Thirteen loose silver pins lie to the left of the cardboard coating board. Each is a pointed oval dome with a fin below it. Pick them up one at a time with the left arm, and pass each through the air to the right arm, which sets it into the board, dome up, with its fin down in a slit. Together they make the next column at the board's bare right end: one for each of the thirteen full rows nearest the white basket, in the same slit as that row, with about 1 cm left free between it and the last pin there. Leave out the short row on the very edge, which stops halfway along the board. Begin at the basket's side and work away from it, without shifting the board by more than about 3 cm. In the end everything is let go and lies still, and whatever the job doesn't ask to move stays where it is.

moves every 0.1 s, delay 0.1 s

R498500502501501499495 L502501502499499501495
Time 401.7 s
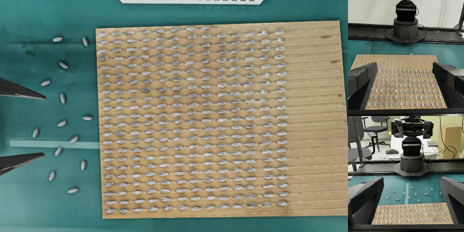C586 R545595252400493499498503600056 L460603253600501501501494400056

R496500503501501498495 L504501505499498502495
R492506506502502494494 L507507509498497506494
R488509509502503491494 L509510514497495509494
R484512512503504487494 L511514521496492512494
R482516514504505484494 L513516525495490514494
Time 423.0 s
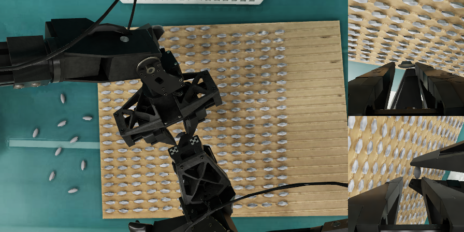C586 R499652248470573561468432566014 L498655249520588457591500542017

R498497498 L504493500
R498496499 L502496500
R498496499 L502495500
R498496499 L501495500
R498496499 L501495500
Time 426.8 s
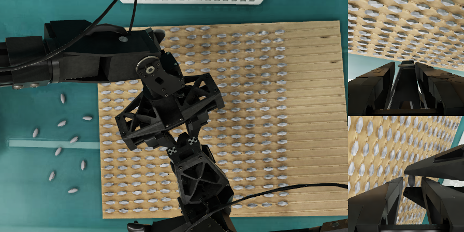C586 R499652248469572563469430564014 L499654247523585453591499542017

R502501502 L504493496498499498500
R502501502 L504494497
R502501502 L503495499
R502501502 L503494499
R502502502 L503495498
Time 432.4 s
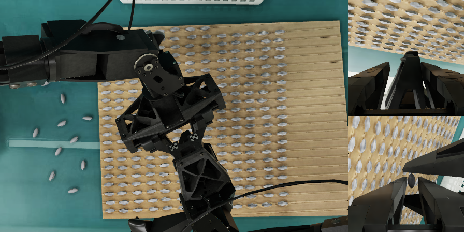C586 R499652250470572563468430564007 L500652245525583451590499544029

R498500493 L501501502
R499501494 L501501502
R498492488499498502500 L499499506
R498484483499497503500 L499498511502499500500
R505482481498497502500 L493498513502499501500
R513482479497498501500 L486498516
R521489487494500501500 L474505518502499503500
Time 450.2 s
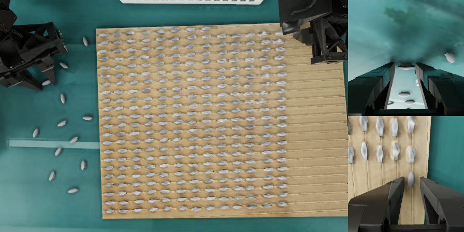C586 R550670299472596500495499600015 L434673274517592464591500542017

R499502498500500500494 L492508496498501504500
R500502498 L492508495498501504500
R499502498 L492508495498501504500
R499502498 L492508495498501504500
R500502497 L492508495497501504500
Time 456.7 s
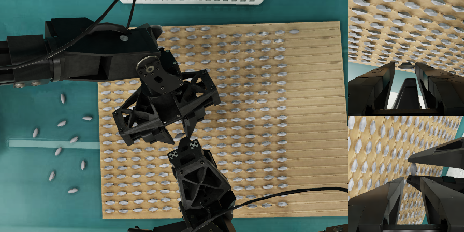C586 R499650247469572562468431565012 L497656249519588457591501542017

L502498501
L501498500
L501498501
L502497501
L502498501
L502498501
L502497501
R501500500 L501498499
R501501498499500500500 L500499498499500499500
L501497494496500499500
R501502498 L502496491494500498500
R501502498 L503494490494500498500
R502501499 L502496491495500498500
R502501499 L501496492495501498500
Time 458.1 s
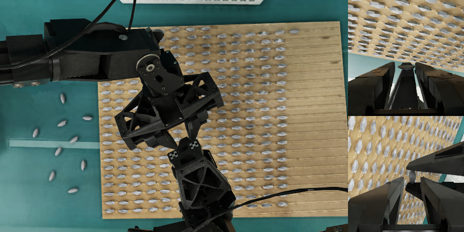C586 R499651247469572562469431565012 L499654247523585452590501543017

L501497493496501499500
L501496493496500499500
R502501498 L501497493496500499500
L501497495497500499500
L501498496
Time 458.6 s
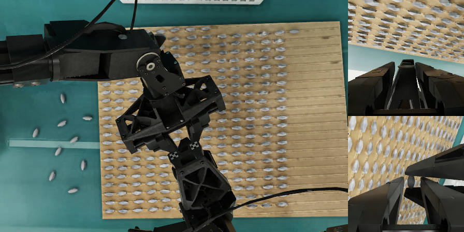C586 R499650246469573562469431565012 L500652245524582448590501543017

L501499497
L500499497
hold
L499500498
L500499498
hold
L499500498
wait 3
L500499498
hold
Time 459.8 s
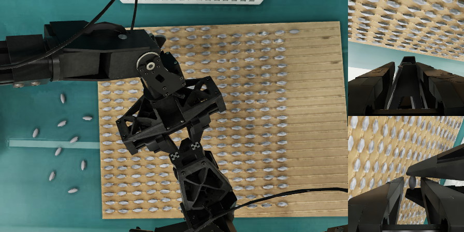C586 R500651246469573561468431565012 L500652244524582447590501543017

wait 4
L499501500
R500500501 L498502501501501501500
R500500502 L498503501
R500500502500500499500 L497503503
R500499501500500499495 L498503502
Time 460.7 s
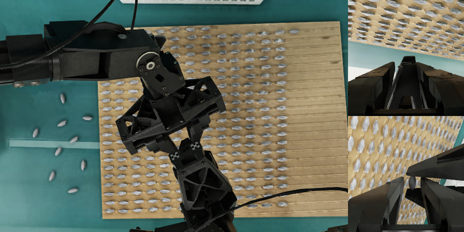C586 R499651246469573561468431566012 L500652244524581447590501543017

R500499501500501500495 L498503502
R500499500500501500495 L499502502
R500499499500500500495 L498502501
R500500499500500500495 L499501502
R499499499500501500495 L498502501
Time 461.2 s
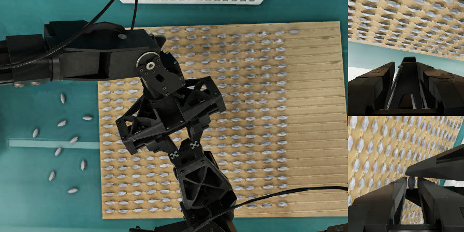C586 R499651247469573561468432565006 L500652244524581447590501543017

R500499500500501500495 L499502502
R500499499500501500507 L498502502
L499503502
L499502502
L498503502
L499502502
L499502501
L498502501
L498502501
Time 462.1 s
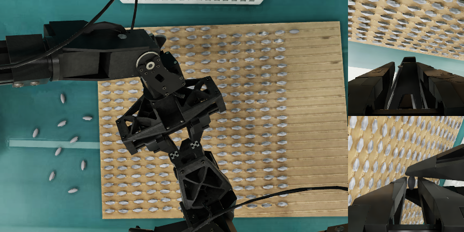C586 R499651247470573561468432566006 L500652244525581447590501543017

L498503502
L498503501
L498503501
L498504501
L498503501
L498504502
L498504501
L498504502
L498504502
L498503502
L498503501
L499503500
L499503500501500501514
L499503500501500501511
L499502500500500501506
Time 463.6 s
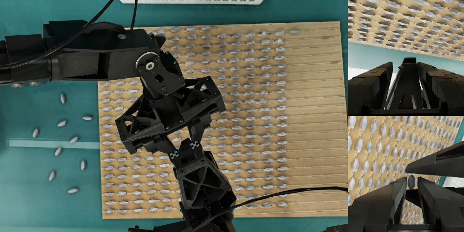C586 R499651247470573562469431566006 L500652244524582448591500542025

L499502500
L499503501
hold
R499494497499499501500 L501497503500499499500
R499488493 L503493506
R507486491 L496493506
R514483488498500501500 L490494506501499500500
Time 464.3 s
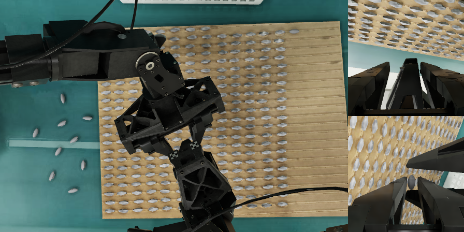C586 R500650246470573561468432566006 L499651244524582447591501542029

R522487495495501501500 L479499500503501501500
R528494504492503501500 L470505492504503502500
R531502513490504501500 L465510487504504502500
R531505518490505501500 L463512484505504501500
R530508520491505500500 L464514485504504502500
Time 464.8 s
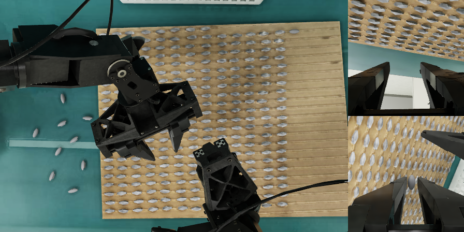C586 R509648246471579555470438573006 L489652242521584450592501540029

R530509520491504500500 L464514485504504502500
R530509521490504500500 L462516485504504502500
R530510522490504501500 L462515486505504502500
R529510524490504501500 L461516485505504502500
R529511525490504501500 L461516485505504502500
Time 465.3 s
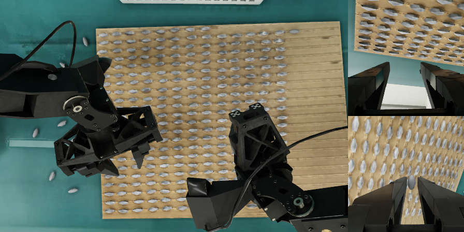C586 R521652255474586545476450583006 L474657236517587454594500535029

R529511525490504500500 L461517485505504503500
R529512527490505500500 L461517486505504503500
R528513529489505501500 L460517486505503503500
R527513529490504501500 L462517487504503503500
R526512531490505502500 L466517489504503503500
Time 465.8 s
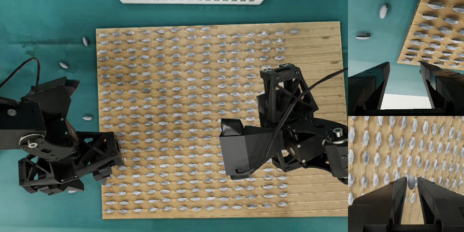C586 R531657267475591533482462591006 L458662229513590459596499529029

R526513531490505502500 L470517492504502503500
R524512531490505502500 L473516493503502503500
R524513532490505502500 L478517495502501503500
R523514532490505502500 L483518497502501503500
R523514531490506502500 L486518498502501503500
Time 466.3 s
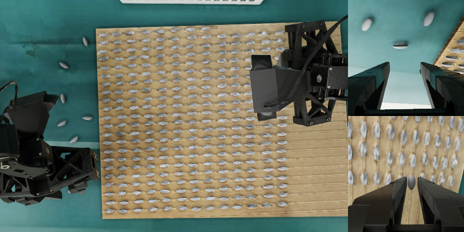C586 R541661281473594521487475596006 L448666225511592462597499525029

R516511519493505501500 L489515500502501503500
R513511515493505501500 L491513501501500503500
R513512513493503500500 L492512502501500504500
R515514516493504500500 L492512502501501504500
R513512512495504500500 L492511501501501504500
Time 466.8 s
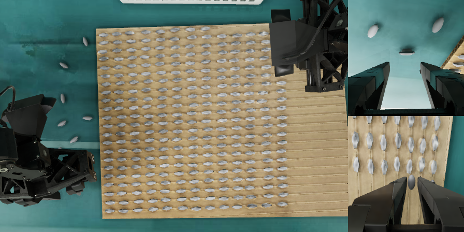C586 R546664292471595513493485599006 L447669224511592463597498525029

R509513506496503500500 L493509501501500503500
R508514504496502499500 L493509501501500503500
R508514503496501499500 L494509501
R508511502497501499500 L493509502501500503500
R507511499 L494507502
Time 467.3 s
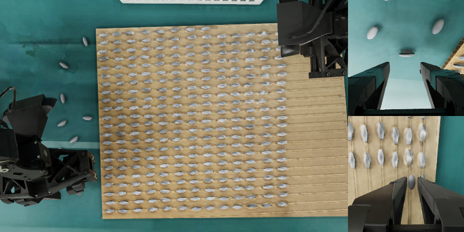C586 R548666296470595510495487599006 L447669224511592463597498525029

R505510497 L497505502500500502500
R505510496 L497504501
R505508497 L497505501
R504505497 L497504501
R502502498499501500500 L497505502
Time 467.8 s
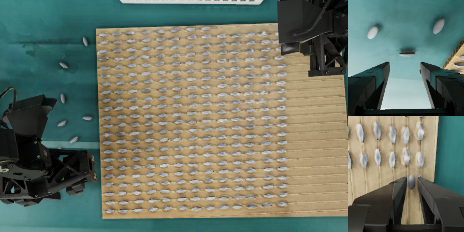C586 R548667296470595510495488599006 L447669224511592463597498525029

R502502498 L497505502
R502502498 L497505502
R502502498 L497505502
R502502499 L497505502
R503503498 L496505502
R502502499 L497505502
R502502498 L497505502
R502502498 L496505502
R502502498 L497505502
R502502499 L497505502
R502502499 L497505502
R502502498 L497505502
R502502498 L497505502
R502502499 L497505502
R502502498 L496505502
R502502499 L497505502
R502502498 L497505502
R502502498 L497505502
R502502498 L497505502
R502502499 L497505502
R502502499 L497505502
R502502498 L497505502
R502502498 L497505502
R502502499 L497505502
R503502499 L497505502
R502502499 L497505502
R502503499499501499500 L498507502
R503503499499502498500 L498509501
R504506499498502498500 L499512501501501502500
R504508498498501497500 L498514501501501503500
R503507498 L498513501501501503500
R502507499 L498512501501501503500
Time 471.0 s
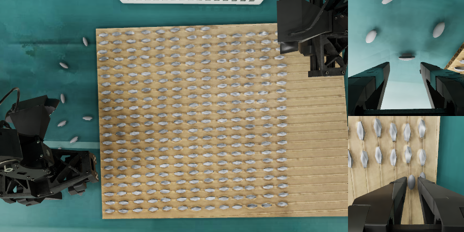C586 R549668296472595509497489599006 L447671224511592463597499524029

R501508499 L498513501501501503500
R501507500 L498512501
R501506499 L499510501
R501505499 L499509501
R501505499 L498508501
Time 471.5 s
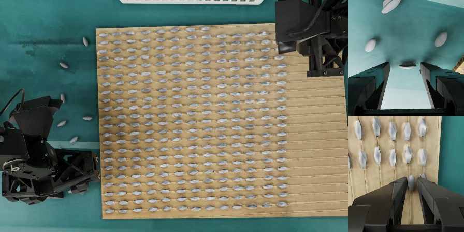C586 R549670296472596509497489599006 L447673224509592463597500524029

R501505498 L497507501
R502504499 L497507501
R501503498 L497507502
R501503499 L496507501
R501503498 L497507501
R501503499 L497507501
R501503499 L497507502
R502503499 L497507502
R501503499 L497507502
R501503499 L497507501
R501503498 L497507502
R501503498 L497507502
R501502499 L497507501
R501502499 L497507501
R501502499 L497507501
R501502499 L497507502
R501503499 L497507501
R501502499 L496507502
R501502499 L497507501
R501502499 L497507501
R502503498 L497507501
R501502499 L497507502
R501503499 L497507502
R500502498 L497507501
R501503499 L497507501
R501502499 L497507502
R501503499 L497507502
R501502498 L496507501
R501502498 L497507501501500503495
R502503498499500499500 L497507501501501502495
R502503498 L498507501501500502494
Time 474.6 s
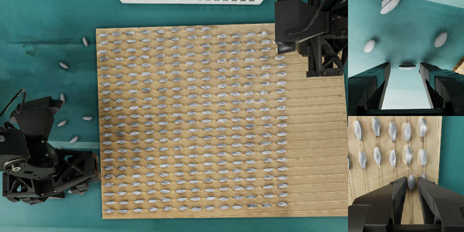C586 R549670296473596509498490599006 L447673224509592463597500524026

R502504498 L497507502501500502494
R502505499499500498500 L498506502501500502494
R502507499 L498506502501500502494
R502506499 L498506502501500502494
R501506499 L498507502501500502494
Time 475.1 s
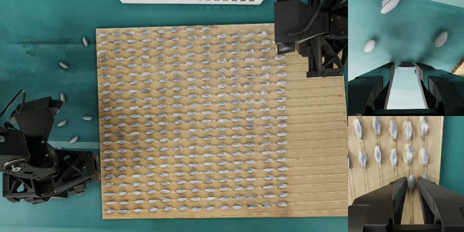C586 R549670296473596509497490599006 L447673223509592463597500524018

R501505499 L498507502501500502495
R501504499 L497507502501500502495
R501504499 L498506502501500502507
R501504499 L497507502
R501504499 L498507502
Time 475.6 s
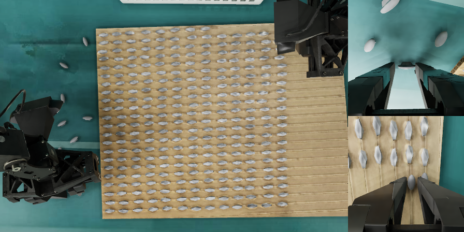C586 R549670296473596509497490599006 L447673223509592463597500524017

R501504499 L497507502
R501504499 L498506502
R500503499 L497506501
R501504499 L497507502
R501504499 L498507502
R501504499 L498507502
R502504499 L496507502
R502504499 L497507502
R501504499 L497507502
R500503500 L497507502
R501504499 L497507502
R501504499 L497507502
R501504499 L497507502
R501503500 L497507502
R501504499 L498507502
R501504499 L497507502
R501504499 L497507502
R501504499 L497507502
R501504499 L497506502
R501504499 L497507502
R501504499 L497507502
R501504499 L497507502
R500501500500500500500 L498506502
R500498500500500501500 L497507502
R500498500 L497507502
R500498499 L497507502
L497507502
L498507502
L498506502
R501502499 L498506502
R502505499499500499500 L497506502
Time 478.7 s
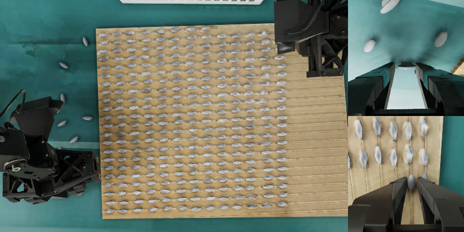C586 R549670296473596509497490599006 L447673223509592463597500524017

R502506499 L498506502
R502506499 L498506502
R502506499 L498506502
R502504499 L498506502
R502503499 L497506502
R502504499 L498506502
R502504499 L497506502
R502504499 L497506502
R502504499 L497506502
R502503499 L498506502
R502504499 L497506502
R502504499 L498506502
R502504499 L497506501
R501504500 L498506501
R502504499 L498506502
R502504499 L498506502
R502504499 L498506502
R502504499 L498506502
R502504499 L498506502
R502504499 L498506502
R502504500 L498506502
R501503500 L498506502
R501504500 L497506502
R502504499 L498506502
R502504499 L497506502
R502504500 L498506502
R502504499 L498506502
R502504499 L498506502
R501503500 L497506502
R502504499 L498506502
R502504499499500499514 L498506502
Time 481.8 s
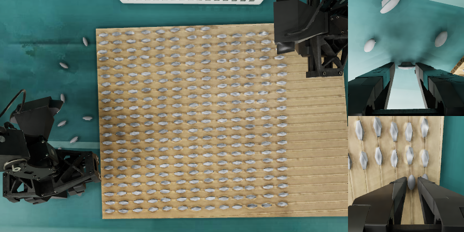C586 R549670296473596508497490600006 L447673223509592463597500524017

R502504499 L497506502
R502504498 L497506501
R502504498500500499494 L497506502
R502504497500500499495 L498506502
R502504498499500499494 L498506501
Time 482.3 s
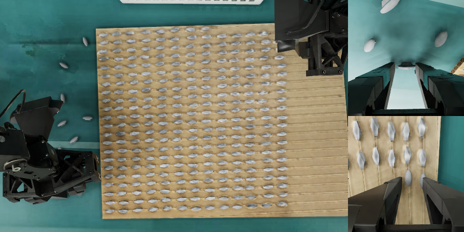C586 R549670296473596509498490599015 L447673223509592463597500524017

R502505497 L497506502
R502504497 L498506502
R502505497 L498506502
R502505497 L497506501
R502505497 L497506502
R502505497 L497506502
R502505498 L498506502
R500498499500499499500 L499500501
R498491501501499500500 L502494500500500500500
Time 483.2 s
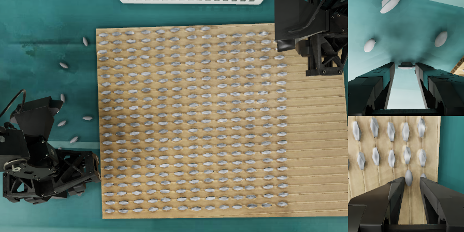C586 R549670296473596509498491600011 L447673224509592463597500524017

R494483497 L505486503
R490476493503499501500 L510479505500499499500
R485476482506497500500 L519479511500497500500
R481479474508495498500 L526484516499496501500
R476485469510493498505 L533488520498496500500
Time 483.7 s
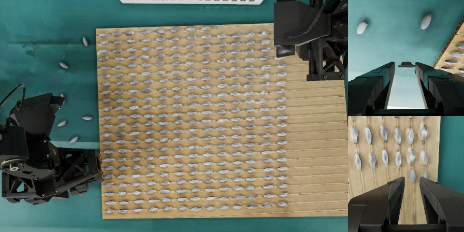C586 R546662291474596513498486599010 L452666226510592462597500525017

R475489467511492497505 L536492521498496500500
R477493470510493497500 L534494519499496500500
R477492471510493498500 L534494519499496500500
R475493471510494498500 L536494520498496500500
R475493470510494497500 L536494521498496500500
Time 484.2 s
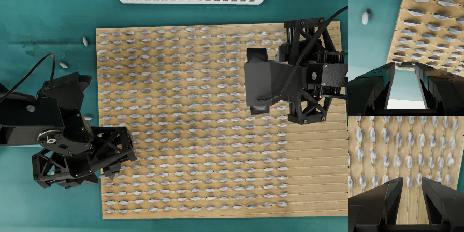C586 R538659279476594524491473596015 L466662232513591460595500530017

R474493470511493497500 L536494521498496500500
R473493471512493498500 L536494520498496500500
R475493473511494498500 L535493520499495499500
R473492473511494499500 L536493521499495499500
R471492473512494499500 L537492522498495499500
